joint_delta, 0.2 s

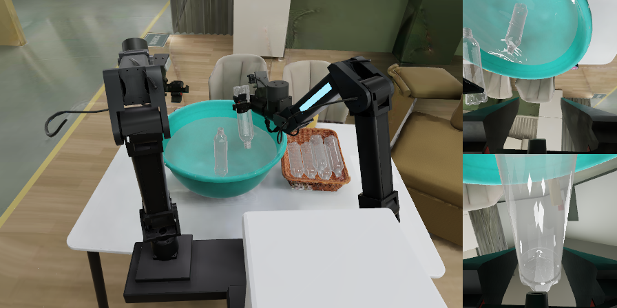R joints 31 114 61 45 0 9, 480 40 335, 84 51 -16, -49 85 18, 50. L joints 12 80 67 -35 25 17, 384 260 388, 67 -28 -68, 29 95 -10, 56. Camera -466 128 847, 78 -5 -62, -5 -100 1

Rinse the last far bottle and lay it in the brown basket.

R487476515461483497459 L500500500500500500501
